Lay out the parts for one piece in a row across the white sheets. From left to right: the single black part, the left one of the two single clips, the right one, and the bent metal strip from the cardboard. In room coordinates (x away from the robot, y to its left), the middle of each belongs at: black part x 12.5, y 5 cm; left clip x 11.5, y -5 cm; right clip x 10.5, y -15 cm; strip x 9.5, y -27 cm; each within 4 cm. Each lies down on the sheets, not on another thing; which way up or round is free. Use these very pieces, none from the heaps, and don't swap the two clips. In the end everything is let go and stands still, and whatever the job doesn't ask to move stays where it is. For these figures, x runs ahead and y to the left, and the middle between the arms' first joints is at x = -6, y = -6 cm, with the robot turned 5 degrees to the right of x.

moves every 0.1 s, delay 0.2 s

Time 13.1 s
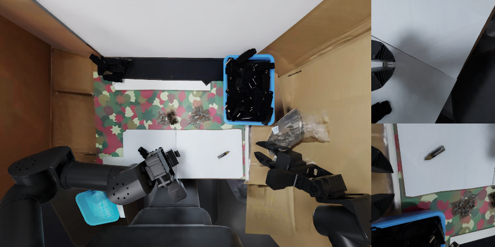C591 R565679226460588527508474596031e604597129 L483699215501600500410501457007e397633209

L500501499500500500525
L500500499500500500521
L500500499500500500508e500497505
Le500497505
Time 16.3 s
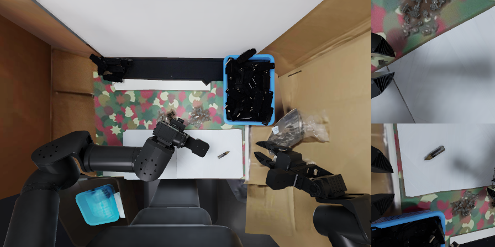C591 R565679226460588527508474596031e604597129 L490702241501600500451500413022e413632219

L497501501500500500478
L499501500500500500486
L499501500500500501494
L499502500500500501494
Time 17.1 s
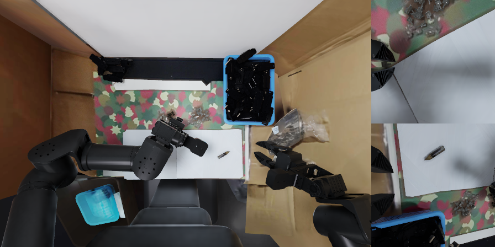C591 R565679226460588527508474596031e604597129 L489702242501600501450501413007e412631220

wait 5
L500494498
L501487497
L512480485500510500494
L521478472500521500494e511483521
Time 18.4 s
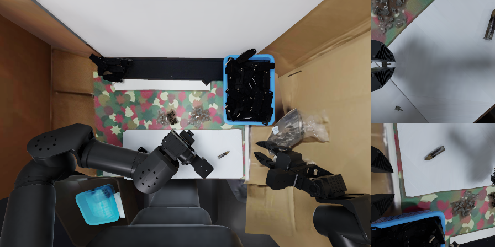C591 R565679226460588527508474596031e604597129 L499694227501600500419501441007e418626227

L521510470500514500494
L513517481500504500494
L504517490
L502512494
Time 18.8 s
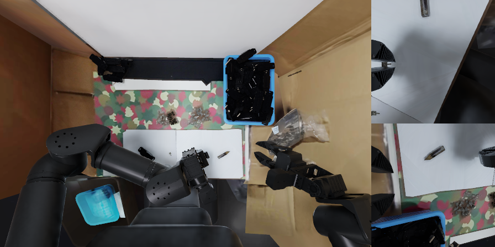C591 R565679226460588527508474596031e604597129 L508698216501600501408501461007e425626229

L501506499500500500524e503499501
L501501499500501500524
L501498501501501500520
L501499500500500500508
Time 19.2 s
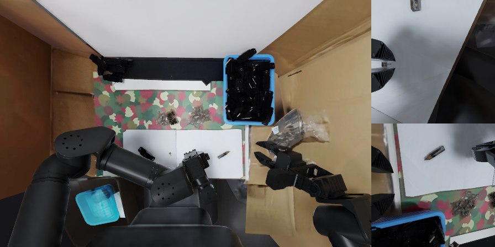C591 R565679226460588527508474596031e604597129 L508701214501600500408501462022e427627227

hold
hold
hold
hold
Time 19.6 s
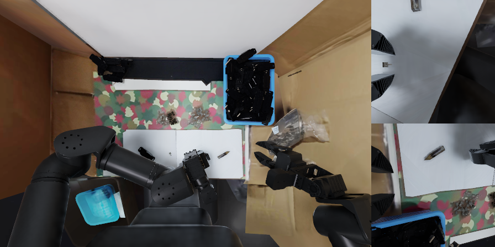C591 R565679226460588527508474596031e604597129 L509701214501600500408501462029e427626228

hold
L500491500
L500481500
L494464512
L487453524
L479458537
L476467540e467465517
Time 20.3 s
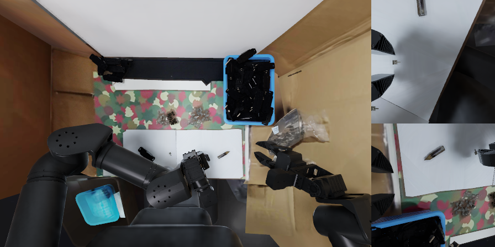C591 R565679226460588527508474596031e604597129 L505689217500600499408499461029e423622231

L480479532e476470514
L489485523
L495494509
L498497504
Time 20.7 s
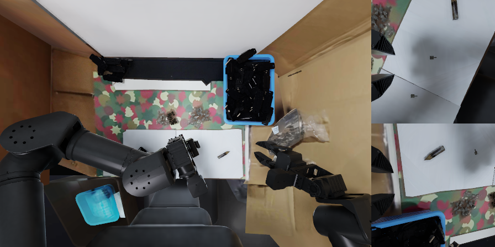C591 R565679226460588527508474596031e604597129 L497680229500600499408500462029e414612236

hold
hold
hold
hold
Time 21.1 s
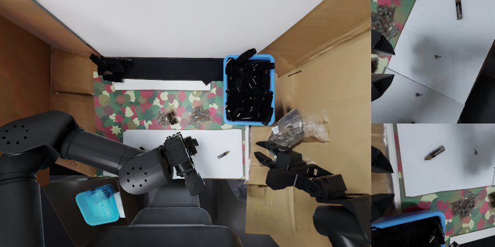C591 R565679226460588527508474596031e604597129 L497679230500600500408500461029e413611236

hold
hold
hold
hold
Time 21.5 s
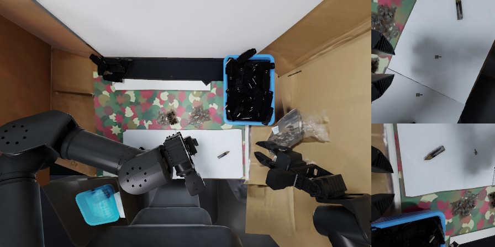C591 R565679226460588527508474596031e604597129 L497679230501600500408500462029e413611236

hold
hold
hold
hold
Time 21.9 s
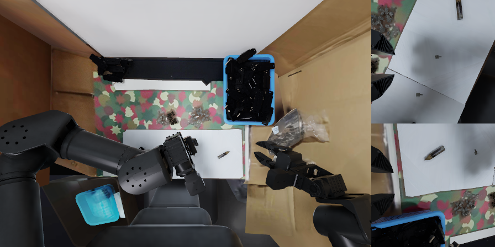C591 R565679226460588527508474596031e604597129 L497679230501600500408501462029e413611236

hold
hold
hold
hold
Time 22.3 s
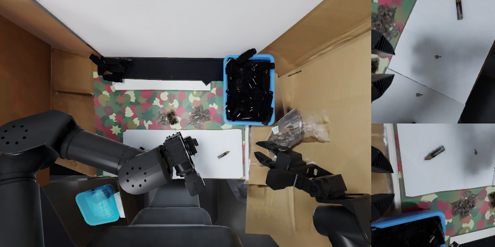C591 R565679226460588527508474596031e604597129 L497679230501600500408501462029e413611236

done
